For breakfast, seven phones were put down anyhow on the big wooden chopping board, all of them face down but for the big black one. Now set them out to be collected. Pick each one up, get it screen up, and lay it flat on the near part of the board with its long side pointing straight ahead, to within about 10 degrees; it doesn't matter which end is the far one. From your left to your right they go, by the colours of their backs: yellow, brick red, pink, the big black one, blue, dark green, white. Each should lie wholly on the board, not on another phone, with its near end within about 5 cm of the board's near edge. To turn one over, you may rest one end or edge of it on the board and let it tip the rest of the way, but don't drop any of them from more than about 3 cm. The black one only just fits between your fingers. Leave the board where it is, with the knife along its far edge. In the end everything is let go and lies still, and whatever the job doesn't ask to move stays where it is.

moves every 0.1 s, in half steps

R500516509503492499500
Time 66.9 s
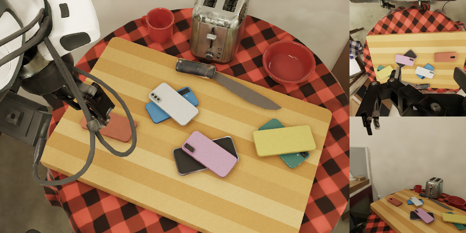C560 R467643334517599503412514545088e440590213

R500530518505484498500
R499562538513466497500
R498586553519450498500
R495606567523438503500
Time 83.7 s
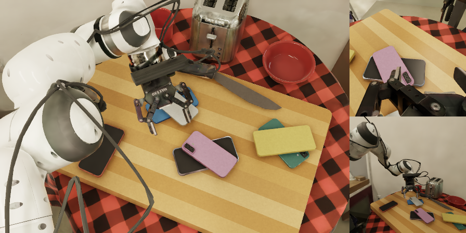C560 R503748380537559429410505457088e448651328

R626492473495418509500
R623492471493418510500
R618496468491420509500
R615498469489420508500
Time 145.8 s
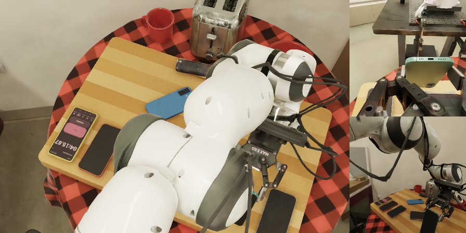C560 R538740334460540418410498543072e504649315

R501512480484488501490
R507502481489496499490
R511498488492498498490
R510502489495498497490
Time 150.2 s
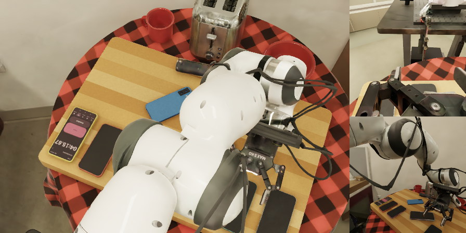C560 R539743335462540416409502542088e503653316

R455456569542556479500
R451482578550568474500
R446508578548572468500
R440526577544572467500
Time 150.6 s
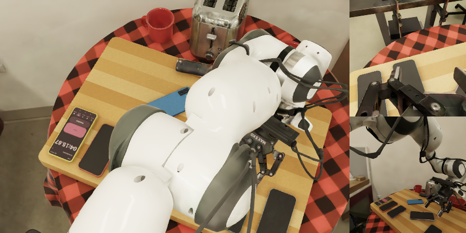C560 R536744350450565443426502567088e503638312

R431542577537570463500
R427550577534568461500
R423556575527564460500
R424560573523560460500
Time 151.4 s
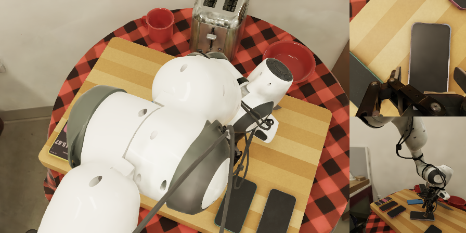C560 R524766374464592487470501595088e493624313

R477532510504512497500
R486526506502508501500
R487516503503506504500
R487506504503506504500
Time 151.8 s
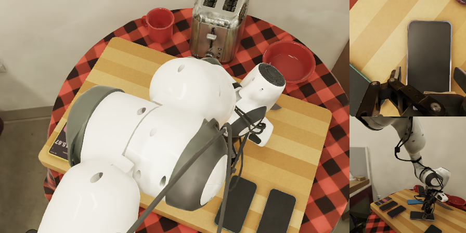C560 R523770374465593489473502596088e492626314

R488500505503504504500
R488498505503504504500
R488498505
R487498504
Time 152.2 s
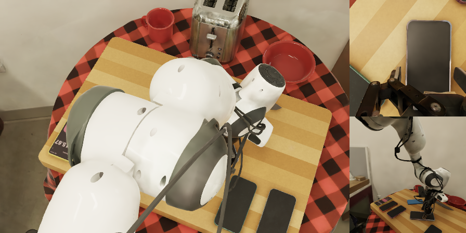C560 R522771375465593489473501596088e492626314

R489498503
R492498503
R496498500
hold
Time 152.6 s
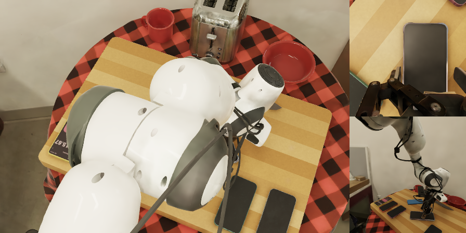C560 R521771376464593490474500597088e492626314

R500498496
R500498496
R499498497
R498496499
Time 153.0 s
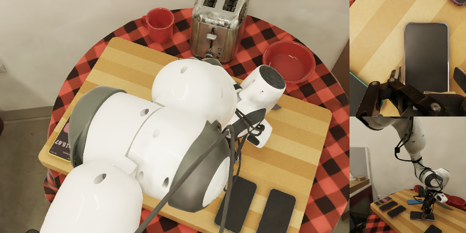C560 R521771375463593490475500597088e493626314

R498496499
R498496499
hold
R499496497
R499496497
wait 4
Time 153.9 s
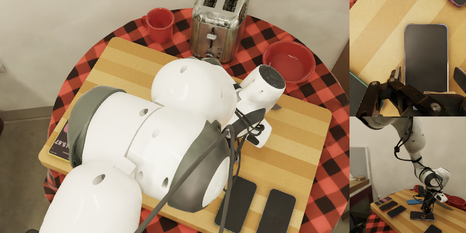C560 R521770375463593490475500597088e493626313

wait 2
R499506502
R499510502
R499514502
R499518502
R499522502
R501526503
R500530504
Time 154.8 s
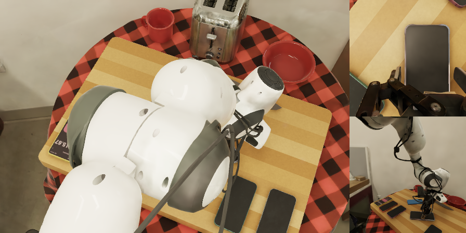C560 R521771375464593490475500597088e493626313

R502532505
R502528505
R503522506
R504518509
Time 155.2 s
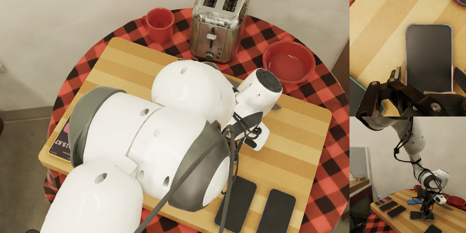C560 R520773374464593490475500597088e493627314

R504516509
R504516509
R504516509
R504512509
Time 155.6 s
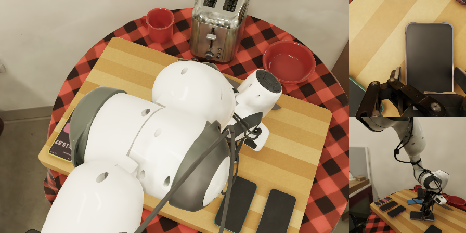C560 R520774374464593490475500597088e493628314

R503508508
R502504505
hold
hold
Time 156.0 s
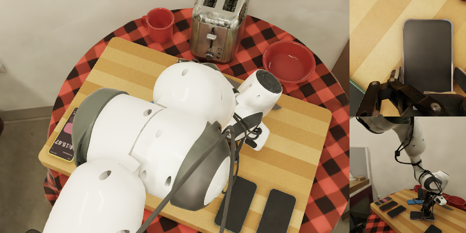C560 R521775376464593491474500597088e493629315

R499496497
R499496497
R499496497
R499496497
R499496497
R499496497
R499496497
R499496497
R499496497
R497496496
R497496496
R497496496
R499496497
R499496497
R499496497499498502460
R499496497500498500460
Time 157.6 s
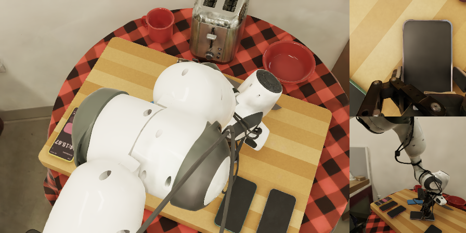C560 R521775375463593490474500597083e493629315

R501498498500498500460
R501498498500500500460
R501498498500500500460
R501498498500500500460
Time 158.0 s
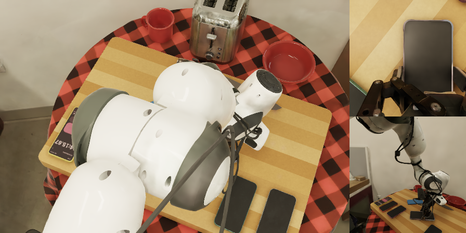C560 R521775375463593490474500597082e493629315

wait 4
R501488498
R498476499
R487442491500492500490
R472412484500482500490
R450412470498458499490
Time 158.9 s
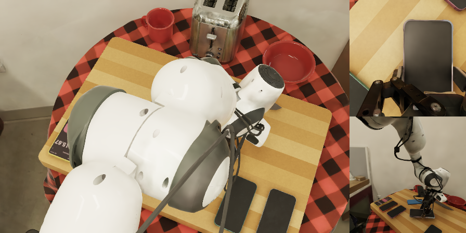C560 R520768375463592489469499595082e492625313

R432426458497436496490
R419458452497420496490
R413486451500412496490
R418512453499410497490
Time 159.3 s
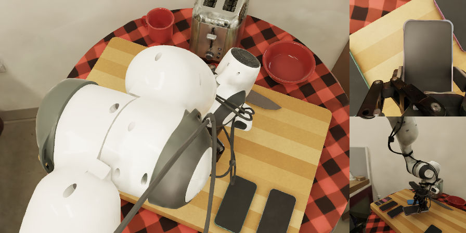C560 R509761369469592475436499577082e486616311

R430526457502412496490
R450540470503422495490
R463548481505432496490
R479548493505454496490
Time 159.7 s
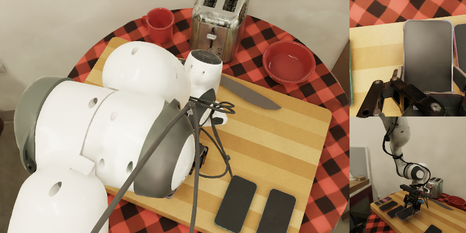C560 R499765362480591464412499548082e481615312

R489548503506472497490
R501548512507484495490
R504546513507492495490
R505544516505494494490
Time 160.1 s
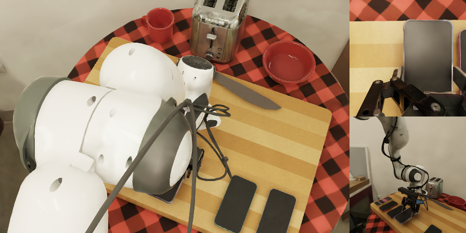C560 R498769361482591464409499541082e480617313

R505542516505496496490
R504536518505496496490
R505534521505496496490
R506528523505496496490
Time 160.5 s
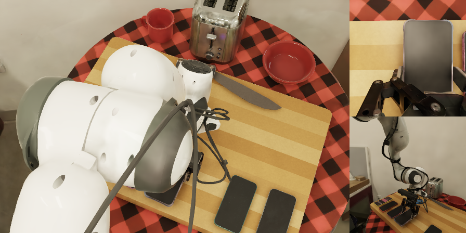C560 R498771360482591463409499541082e480618314

R505526525505496494490
R507524526505496494490
R507522526505496494490
R505522525505496496490
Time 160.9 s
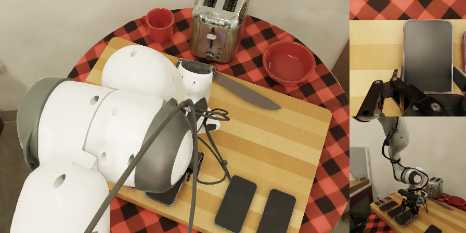C560 R498772360483591463409499541082e480619315

R505522525505496496490
R502520521505498496490
R502516514
R501508507
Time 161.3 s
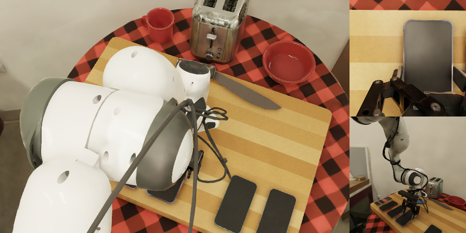C560 R499775363485592465408499539082e480621316

hold
hold
R500496500
R498496499
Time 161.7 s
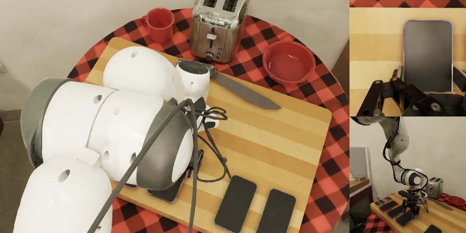C560 R499775363485593465408500539082e480621316

R499496497
R499496497
R499496497
R499496497
R499496497
R499496497
R499496497
R499496497
R499496497
R499496497
R499496497
R499496497
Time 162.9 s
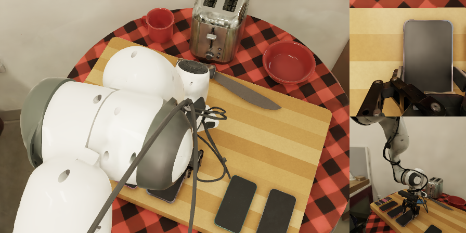C560 R499775363485593465408500540082e480621316

R499496497500500500514
R500498496500500500506
R500498496499500502506
R500500496
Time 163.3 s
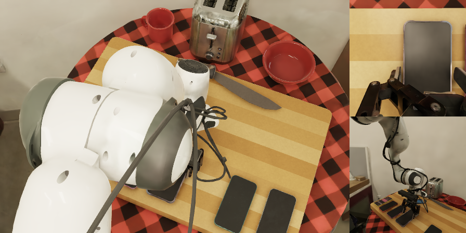C560 R499774363485593466408500540088e480621316

R500502496
R500504496
R499504497
hold
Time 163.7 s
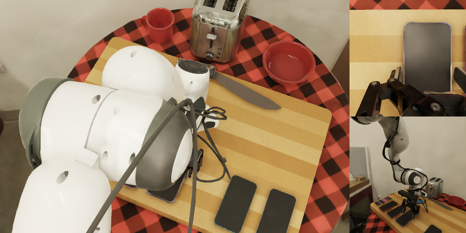C560 R499774363485593465408500540088e480620315

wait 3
R501482503
R500462504
R497424523512508495500
R494392542521516490500
R488392563537530481500
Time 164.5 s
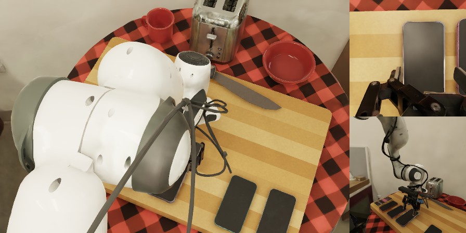C560 R499766367486594470410500543088e479615313

R477406580550542472500
R468438589557548464500
R465466590557550460500
R467488586552548460500
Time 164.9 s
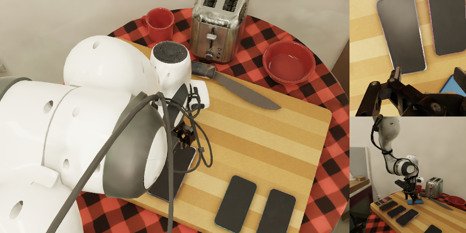C560 R496756382499600498421501562088e470607308

R473502587548546459500
R482512587542542458500
R489520591539538459500
R493532596535536458500
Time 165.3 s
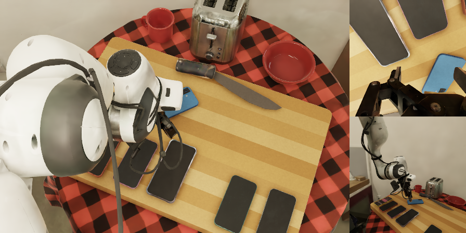C560 R492757392519597514437501578088e453611312

R496540604534534457500
R499548607531530457500
R500554610530524459500
R501556598524516467500
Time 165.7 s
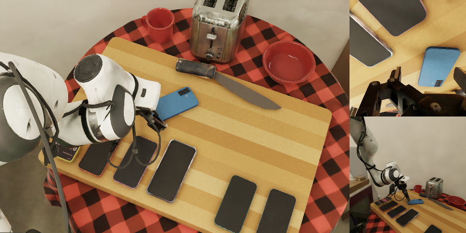C560 R489763402538590520451502587088e433625316

R504554583519508476500
R510544564513504484500
R511530548509502491500
R509514539507500495500
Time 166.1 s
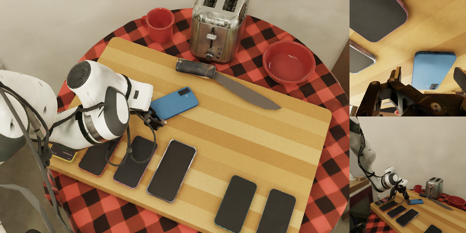C560 R490770408545586522453502588088e425637319

R504504531506500497500
R501500525
R500500522
R500502518
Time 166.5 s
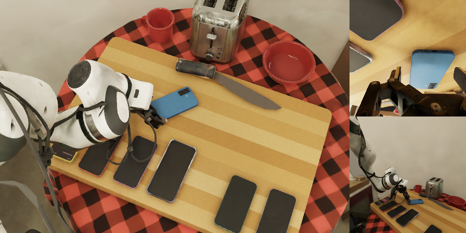C560 R490770409546586523453501588088e425639319

R500502518
R499502515
R499502511
R499502506
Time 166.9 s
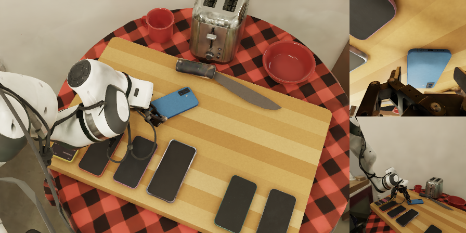C560 R490770411546585524453500588088e425640319

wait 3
R499496497
R499496497
hold
R500498496
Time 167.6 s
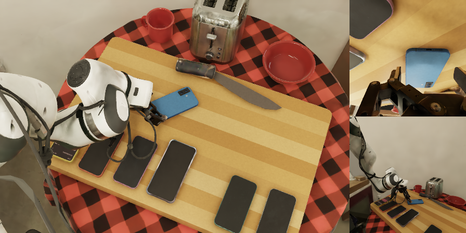C560 R490770412547585525453500588088e425641320

R500500496
R500500496
R500500496
R500500496
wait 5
R497502501
R495506502
R495512502
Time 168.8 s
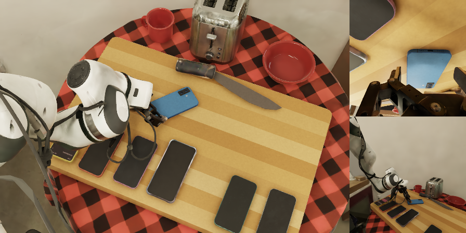C560 R490770411547585524453500588088e425641319

R495518502
R497520501
R497524501
R496526503
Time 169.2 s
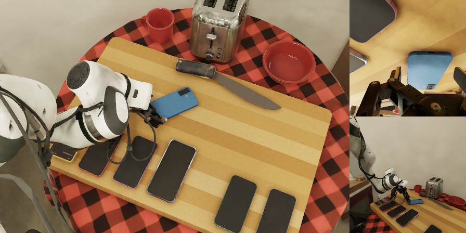C560 R490771411547585524454501589088e424642319

R495524504
R495520509
R495516511
R495514511
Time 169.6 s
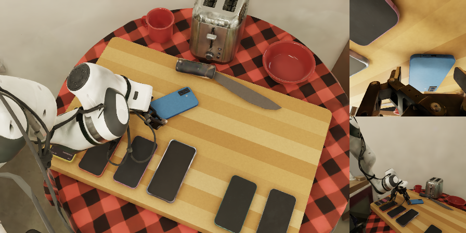C560 R490772410547585524454501589088e424642320

R494514512
R495514511
R496512512
R500510509
R501506507
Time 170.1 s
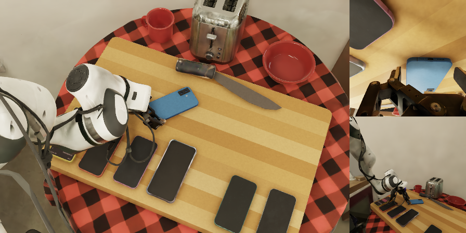C560 R489774411547585525453500588088e424644320

R503504504
R504502502
hold
hold
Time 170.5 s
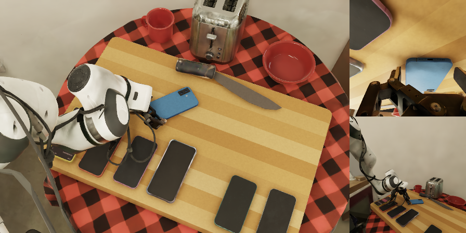C560 R490774412547585525453500589088e425644320

hold
hold
R496498498
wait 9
R498496499500500500460
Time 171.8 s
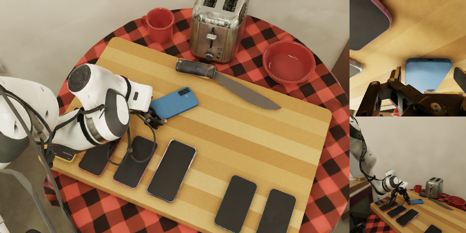C560 R490774412546585525454500589086e425644320

R498496499500500500460
R499498497500500500460
R499498497500500500460
R502498496498500499460
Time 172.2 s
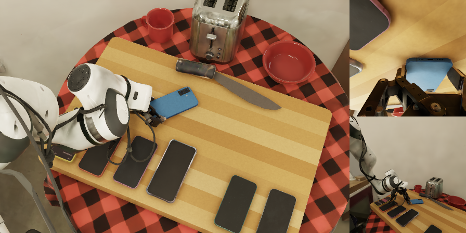C560 R489774412546585525453499589072e425644320

R502498496498500499460
R502498496498500499460
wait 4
R502488496
R502476496
R505440487
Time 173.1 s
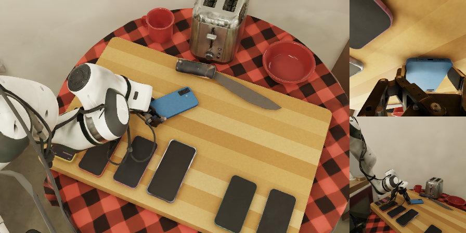C560 R490773411546585525453500588072e425642320

R508408480499500502490
R515394463490494515490
R515392449483490529490
R520402436476484542490
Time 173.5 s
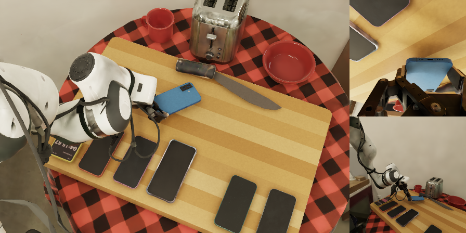C560 R492761407541588522450502587072e431629317

R519410433471482552490
R520416431468478558490
R519418433468476558490
R521424430464476558490
